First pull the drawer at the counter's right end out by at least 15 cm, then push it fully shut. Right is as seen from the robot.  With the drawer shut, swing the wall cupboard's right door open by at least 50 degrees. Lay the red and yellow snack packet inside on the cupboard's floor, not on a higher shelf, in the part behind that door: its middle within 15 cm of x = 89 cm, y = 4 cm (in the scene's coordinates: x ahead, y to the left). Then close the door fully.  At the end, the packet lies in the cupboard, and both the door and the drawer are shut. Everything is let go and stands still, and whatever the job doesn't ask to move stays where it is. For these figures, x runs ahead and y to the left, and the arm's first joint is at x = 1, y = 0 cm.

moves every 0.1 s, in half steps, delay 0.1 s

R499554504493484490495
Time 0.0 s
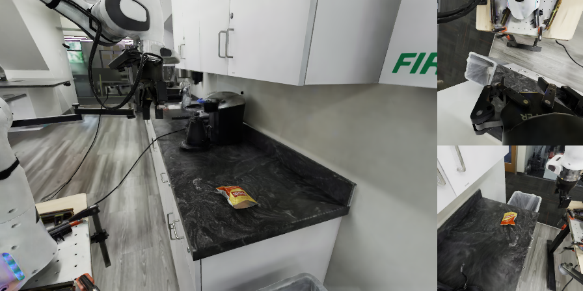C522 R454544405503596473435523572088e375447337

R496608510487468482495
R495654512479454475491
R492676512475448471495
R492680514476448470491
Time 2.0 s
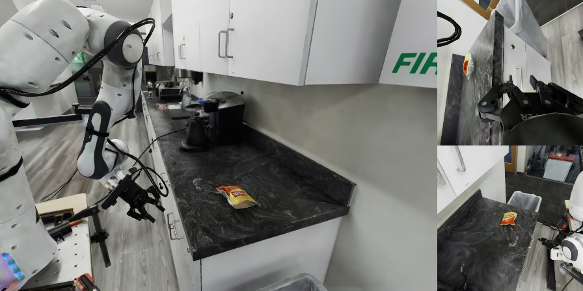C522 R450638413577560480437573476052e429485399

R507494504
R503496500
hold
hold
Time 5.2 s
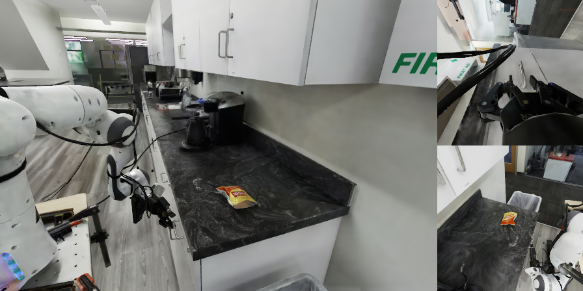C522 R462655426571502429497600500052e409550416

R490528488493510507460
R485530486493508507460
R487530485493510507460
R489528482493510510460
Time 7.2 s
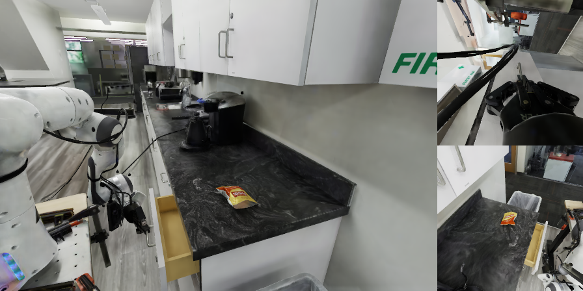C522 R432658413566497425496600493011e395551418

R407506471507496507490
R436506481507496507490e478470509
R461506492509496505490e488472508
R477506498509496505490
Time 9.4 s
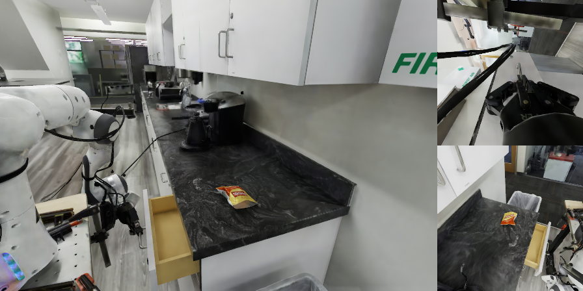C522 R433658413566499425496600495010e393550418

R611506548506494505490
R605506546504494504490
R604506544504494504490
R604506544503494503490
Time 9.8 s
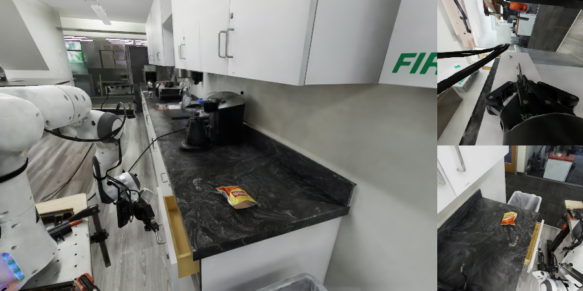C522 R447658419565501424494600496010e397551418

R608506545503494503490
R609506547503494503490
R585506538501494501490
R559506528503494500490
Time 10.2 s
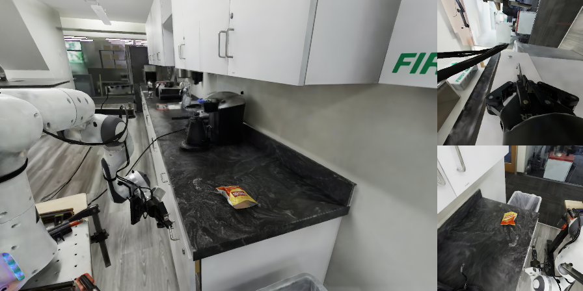C522 R459658423565501424494600496010e400554416

R535506519503494500490
R525506515503492500490
R525506515503492500490
R525506515503492500490
R525506515503492500490
R525506515503492500490
R525506515503492500490
R525506515503492500490
R525506515503492500490
R525506515503492500490
R525506515503492500490
R515506511503492500522
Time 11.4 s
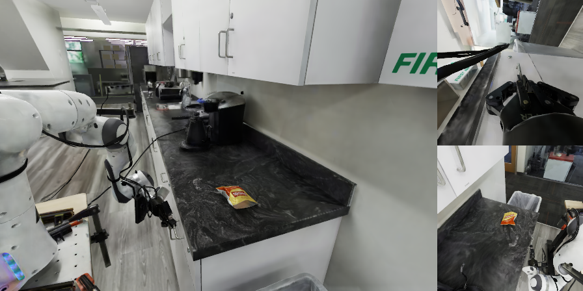C522 R460658424565501424494600496010e401556416

R505506507503492500522
R505506507503492500521
R503500503501494499513
R484496482
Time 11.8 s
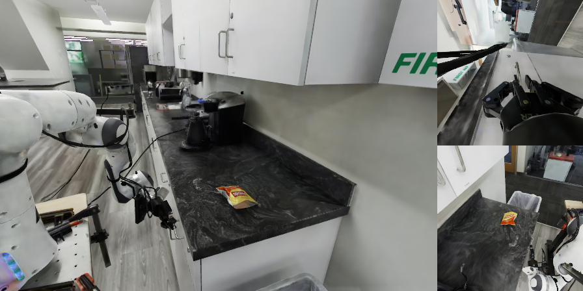C522 R460659425566503425492600497032e401555416

R465492462499494499500
R469484428499492504500
R479470399499490507500
R501454370498488517500
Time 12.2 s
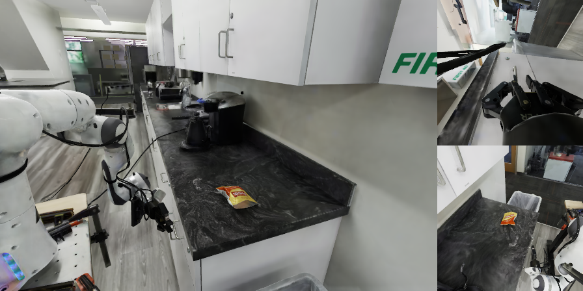C522 R456661419567503426490599495032e401552417

R524432350497486521500
R531406357498482531500
R528384370501478540500
R511358403505472548500
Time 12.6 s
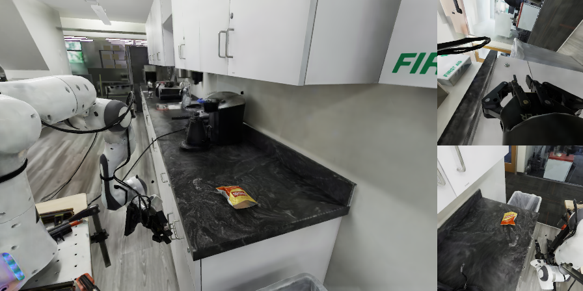C522 R461658403572508431478597489032e406534419

R493338431508466556500e538208453
R477326454509460563500e527192421
R469318466508456568500
R470318467510458569500
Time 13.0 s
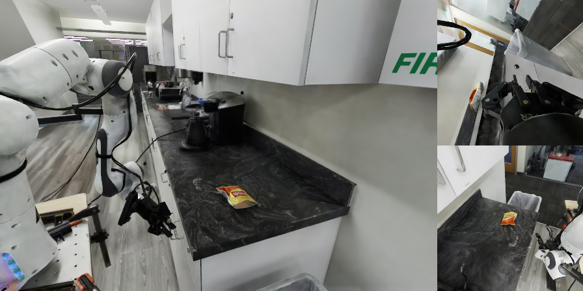C522 R463641402578530446456588485032e411503414

R475324466510462572500
R483334465513470575506
R490344466514474576506
R499356472516480577511
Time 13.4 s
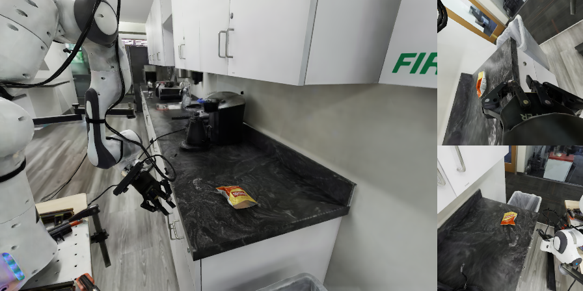C522 R463621406569560459429568481038e413471393

R503366476516484577506
R502386477514492573512
R492418476512496555508
R489436479509498552506
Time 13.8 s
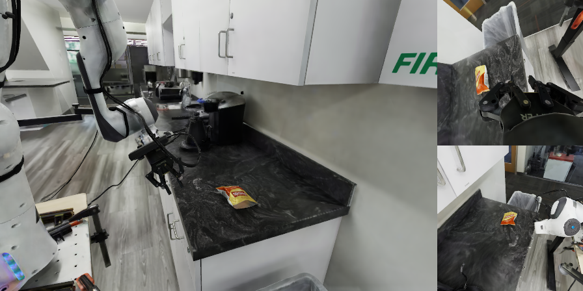C522 R470603410544584468410540481051e412454371

R478462477506498541500
R474480473504498528500
R475492468502498513500
R473500464500500506500
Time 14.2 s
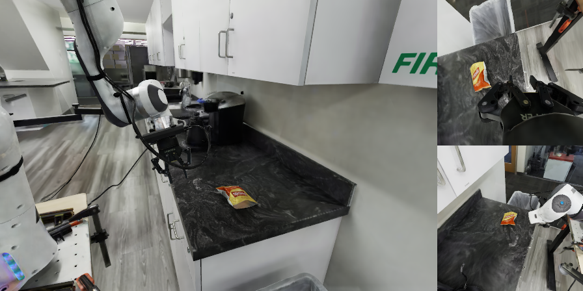C522 R471598412530591471405525481051e410451364

R472504463
R470504461
R470504461
R472502463
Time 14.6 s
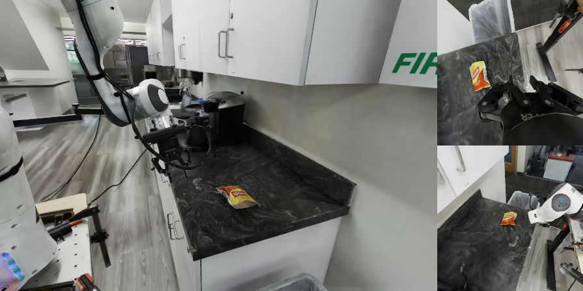C522 R470598411530591471405525480051e409451363

R475500468
R478500477
R485500486
R493500496
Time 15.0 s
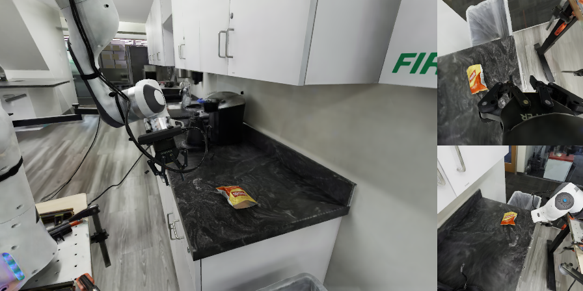C522 R467598407529591471405524481051e408450361

hold
R503502503
R503504503
R503504503
R503504503
R503504503
R503504503
R503504503
R503504503
R503504503
R507496510501504499500e503502503
R521474525510512495500e495498493
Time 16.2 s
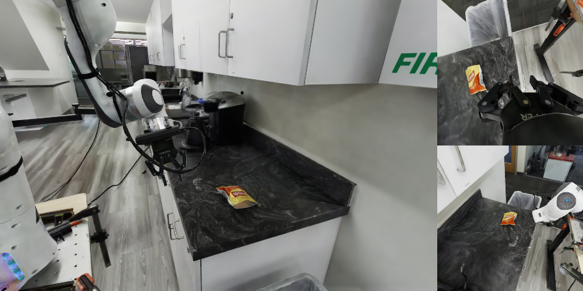C522 R467598407529591471405524481051e407449360

R541440547521522492500e484492477
R565396568533536487500e467484462
R587344583545546481500e446478444
R600292590556556475500e421476432
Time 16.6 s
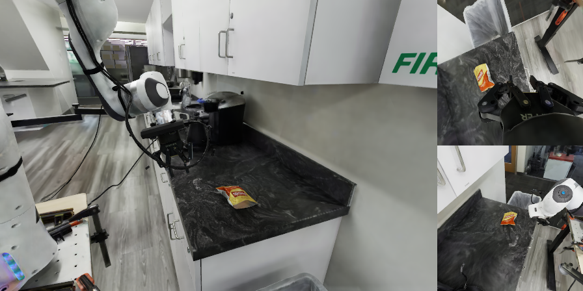C522 R475588416528594480404529500051e405448357

R608244587564562472500e397476432
R573304551546546477500e413484449
R568280541547548476500e398490460
R560254542554554474500e382498475
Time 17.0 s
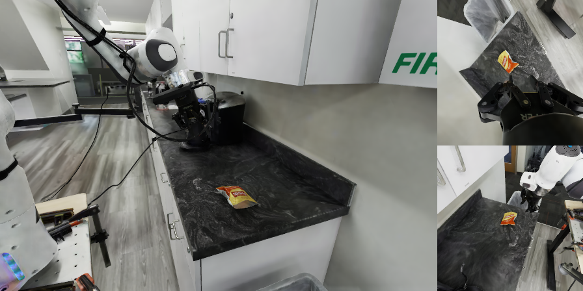C522 R491555429537593499413535536051e393446350

R556202552567560469500e360508493
R535270533547544476500e387508499
R515264533547542473500e378520517
R494266541550544473500e373532543
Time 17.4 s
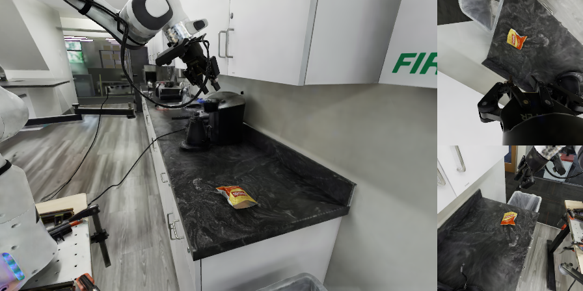C522 R499516438552584516431529567051e377447351

R481254562554544471500e365548572
R465268582553540470500e365566598
R451314597546536471500e379580622
R452376608536532476500e399592638
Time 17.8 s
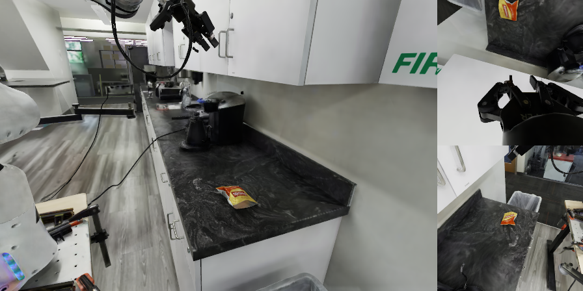C522 R496480451567568530449513585051e362454361

R462434612528528482500e425600646
R480484610519524488500e452602646
R495516599512522492500e473600635
R506534585508518494500e489592618
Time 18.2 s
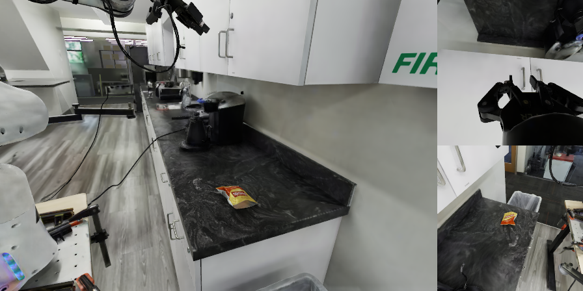C522 R491475470574559533459502591051e353465378

R511536565504516496500e496578595
R509524544500512497500e498560569
R504504523500508497500e497542544
R498490511
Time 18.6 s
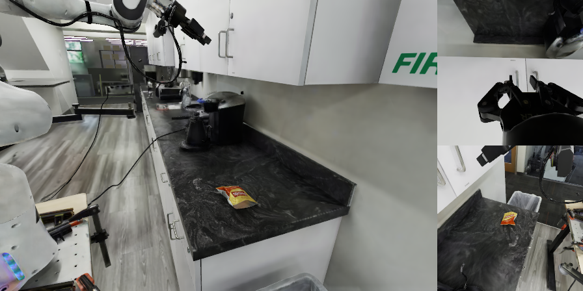C522 R493482478576558530464500593051e353473389

R495484506
R493484505
R494486503
R494486503
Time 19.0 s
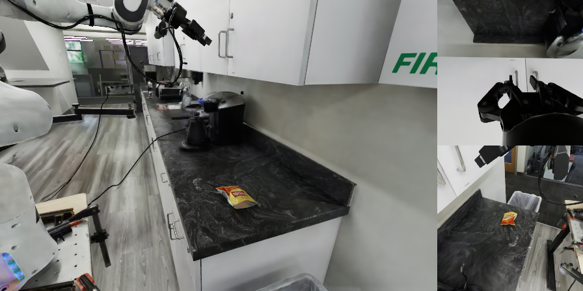C522 R493482479576557530464499593051e353475391

R494486500
R496488499
R498492496
R500496497
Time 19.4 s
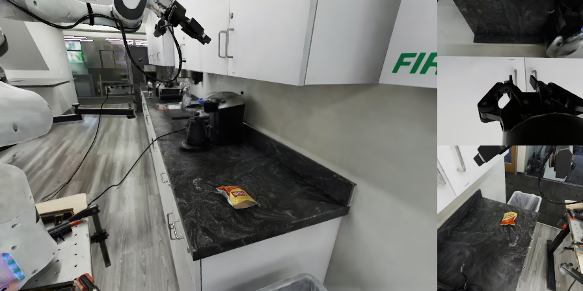C522 R493480480577557529464500593051e352476392

hold
hold
hold
hold
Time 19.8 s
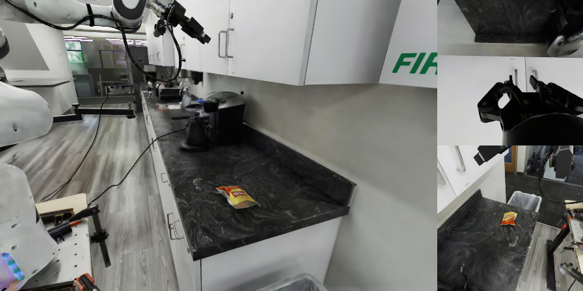C522 R493480479577557528465501594051e353476393

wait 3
R527506512
R553510525
R576514535
R589514545
R585512546
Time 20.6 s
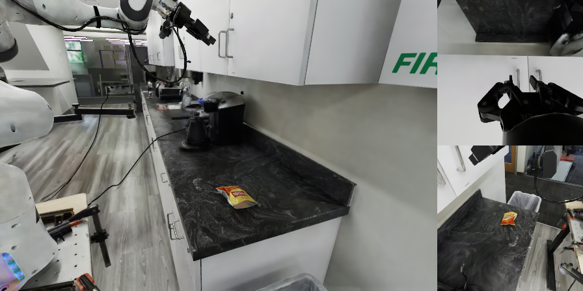C522 R501483481577558526467502594051e358477396

R575506545503496500500
R560504542504494498500
R547502538506492500500
R528498531507492498500
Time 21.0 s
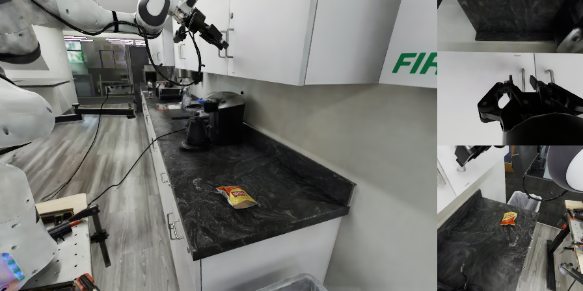C522 R512486483577559524469503595051e367477401

R512494528507492498500
R502490524506492497460
R497488524504492498460
R497490521504492498460
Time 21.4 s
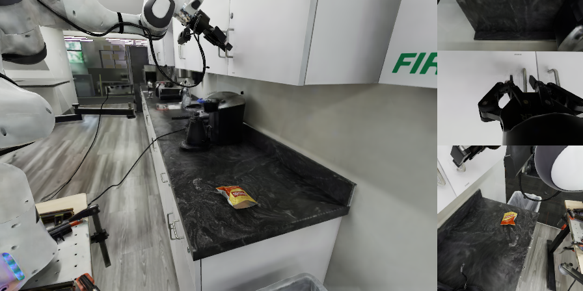C522 R514486484577559524469502595039e370477402

R498492520504492498460
R501494514504494498469
R502496510501494499479
R502498504500496500488
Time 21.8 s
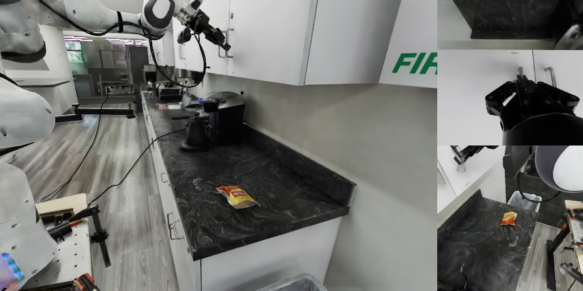C522 R514485486577558527466500594010e371476402

R503498503499496499489
R461498480497494500489
R421496459497490500489
R381498434496486502490
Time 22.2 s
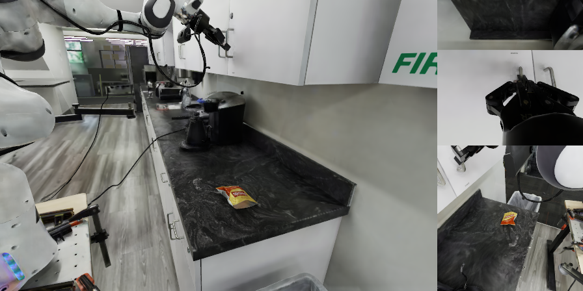C522 R512485486576558529465500594010e367475399

R355498415496484504490
R348498400497482506490
R352496392497482506490
R360496386499482504490
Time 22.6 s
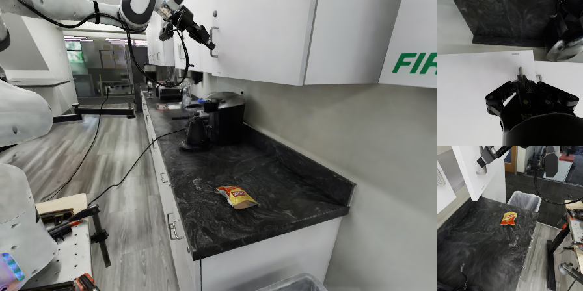C522 R493485474572561533458501591010e353471386

R367496379499484504490
R373496372499486504490
R376496363499486504490
R383496353499488504490
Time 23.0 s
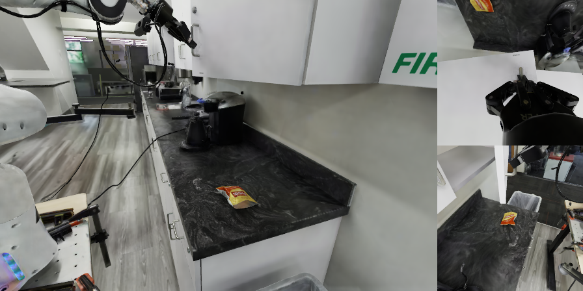C522 R477486460567564538450501586010e340470369

R387496343497488503490
R395496337497488503490
R402496330497488503490
R413496324499488504490
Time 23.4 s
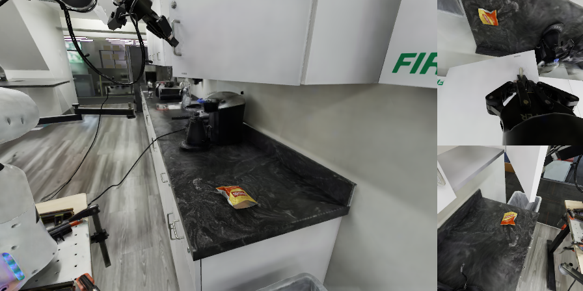C522 R464486442561567542443501582010e329475352

R421496320499490501490
R434496316499490501490
R443494314499490501490
R456496312499490501490
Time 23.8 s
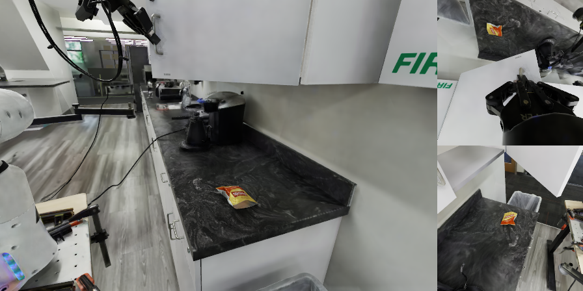C522 R455486420555570545437500578010e321484339

R468496314500488500490
R480496331499490499490
R490496349500492497490
R498496367500494497490
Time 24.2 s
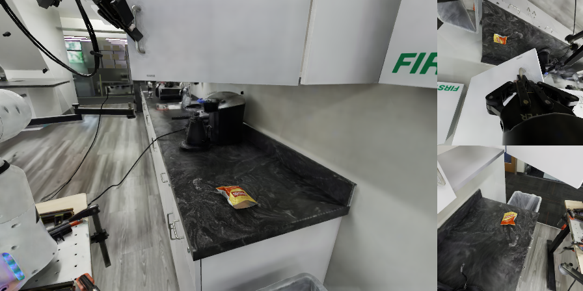C522 R451486397551572547432500573010e317492330

R503496380501494499490
R504496411
R503496438
R503496462
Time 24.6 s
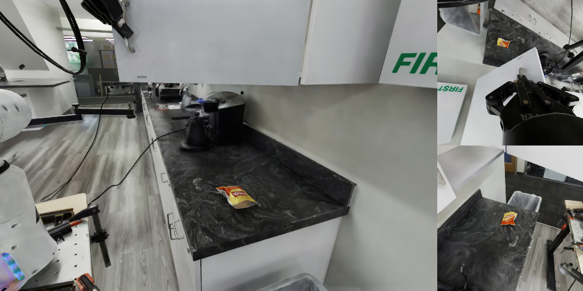C522 R451486386548573549429500571010e316495327

R503496470
R503496473
R503496473
R502496474
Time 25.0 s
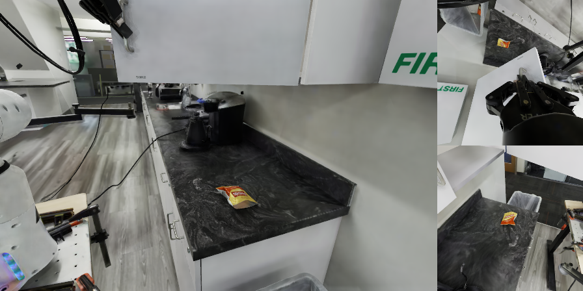C522 R451486385549573548429500571010e316495327

R502496480
R502496489
R501496499
R500496503
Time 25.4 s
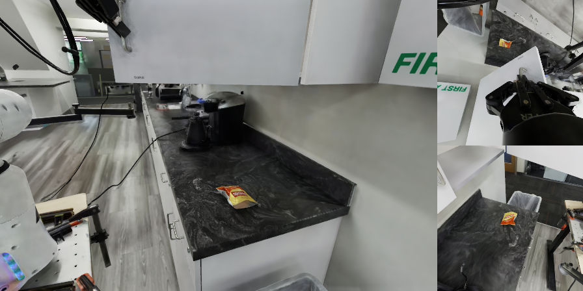C522 R451486382550572548430500572010e315497327

R500496506
R500496506
R500496506
R500496506
R500496506
R500496506
R500496506
R500496506
R500498503500498500519
R500500500500498500519
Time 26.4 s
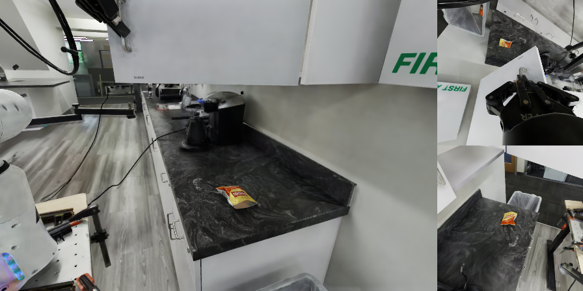C522 R451485382550572548431500572010e315497327

R500500500500498500519
R494516500497498506511
R477506484497496509500
R461486466497496509500
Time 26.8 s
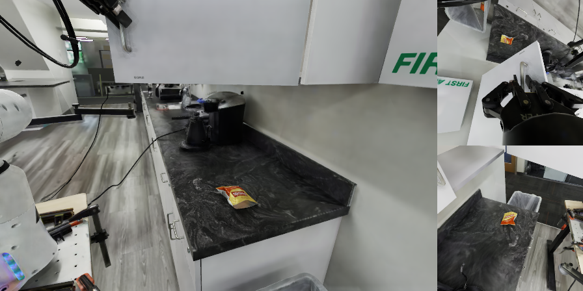C522 R452480381554569549431502573029e315497327

R438476458493500513500
R418476459489504520500
R395496481483518530500
R381516502477532539500
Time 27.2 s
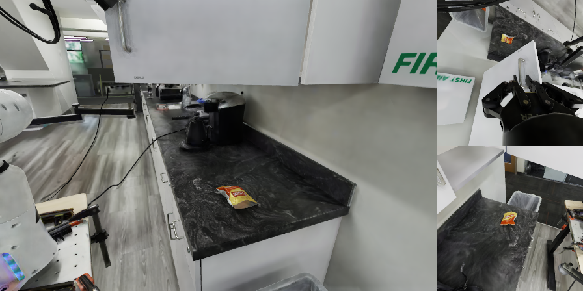C522 R444471376553570547432502573029e314498329

R381536531475540542500
R386546552473544541500
R403558581477544533500
R416564605484540529500
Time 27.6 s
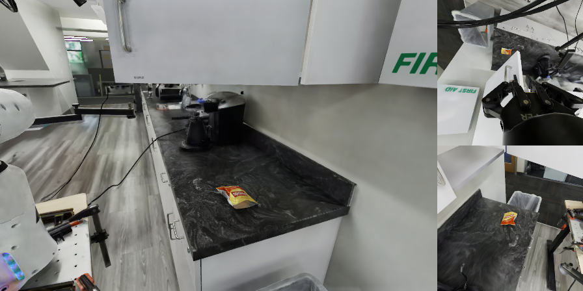C522 R428471384550581530446502584029e313500337

R437574624491536524500e496512554
R451582629495532523500e499508545
R479596617498528523500
R504606605499526524500
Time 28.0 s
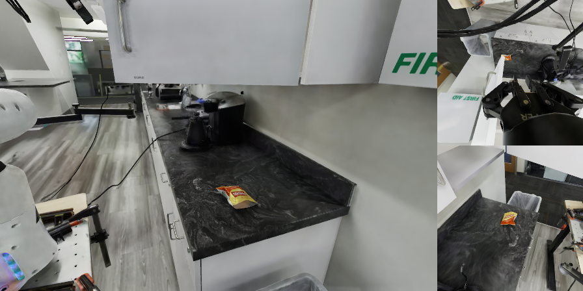C522 R421479405549585520459503591029e313502346

R543618586501524523500
R575630572501522523500e519460542
R594644560501520525500e526448543
R600652554502518527500
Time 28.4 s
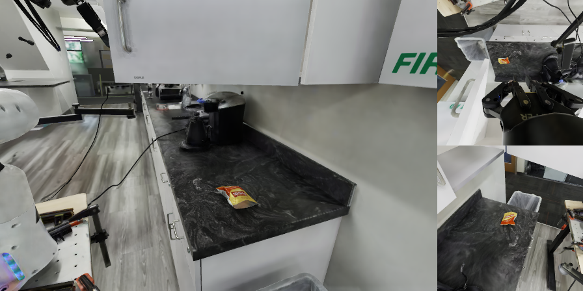C522 R430493420547587515467502594029e315499354

R598654553504518528506
R597654552502518527506
R595654553501520525506
R595654553501520525500
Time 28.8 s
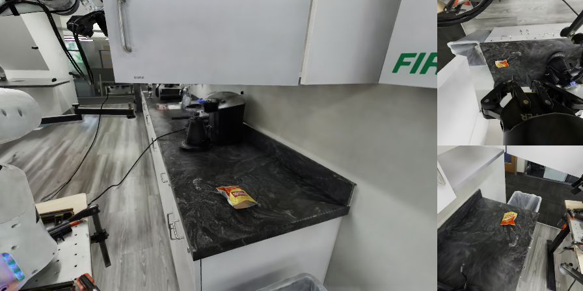C522 R447513430540591513472498596035e321491364

R594652549501520525500
R591650546501520525500
R588648541501520525506
R588648535501518525506
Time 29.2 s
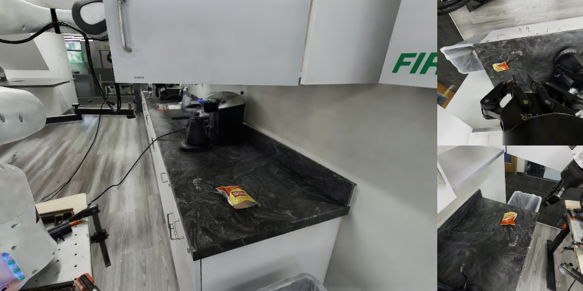C522 R463533437535593510480497598038e333484378

R587650524501520528511
R585652514501520528506
R585654500501520528512
R582656491500518527507
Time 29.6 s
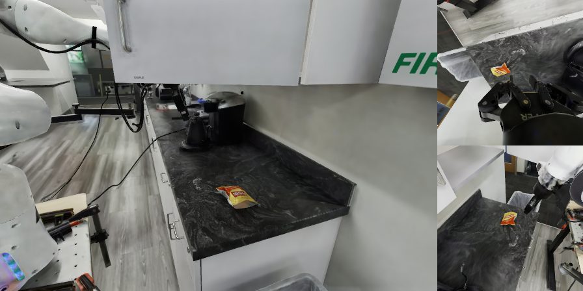C522 R480553439527596507489496599049e350479392

R579658480500518527515e644486568
R577658473500518527510e647500565
R572658469499516524513
R570656469499514524507
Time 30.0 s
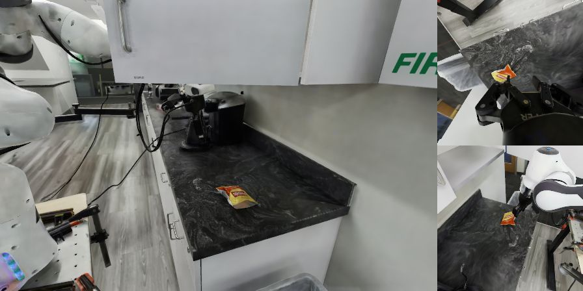C522 R495574436519598505499496600064e371478402

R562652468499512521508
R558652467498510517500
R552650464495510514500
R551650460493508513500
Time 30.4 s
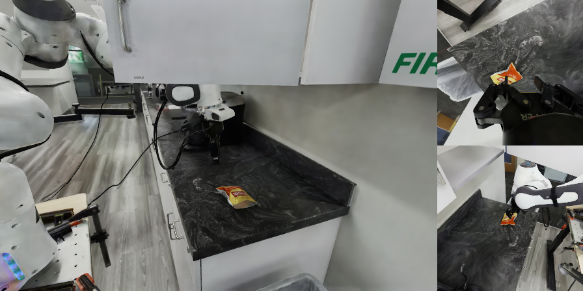C522 R507592432512599506505493600073e389483409

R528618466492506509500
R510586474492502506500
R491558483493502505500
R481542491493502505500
